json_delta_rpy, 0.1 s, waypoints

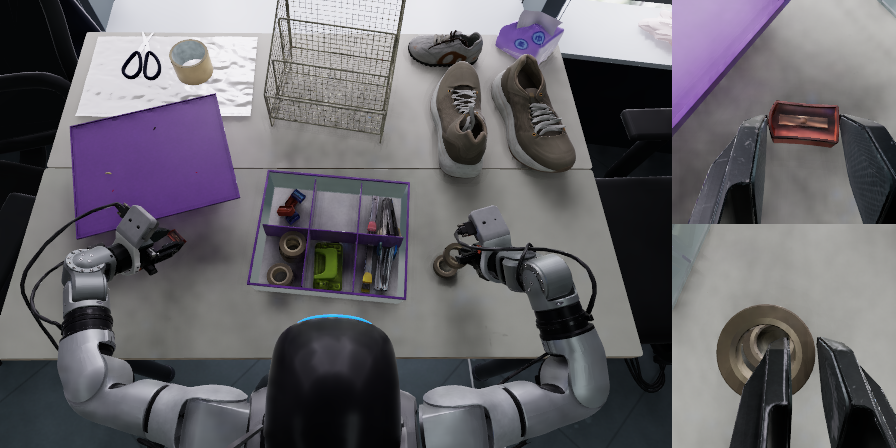R 297 -239 79, 50 21 -84, 32 -95 -5, 11. L 319 305 67, 59 -50 -64, -63 -77 3, 32. Camera -2 7 851, 41 -1 -91, 1 -100 1

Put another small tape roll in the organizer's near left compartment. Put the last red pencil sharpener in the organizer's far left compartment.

{"right": {"position": {"x": 0.3, "y": -0.8, "z": 2.3}, "rotation": {"roll": -0.3, "pitch": 0.1, "yaw": -0.3}, "grip": 0.00}, "left": {"position": {"x": 2.0, "y": 0.1, "z": 3.1}, "rotation": {"roll": -0.1, "pitch": -0.4, "yaw": 0.0}, "grip": 0.01}}
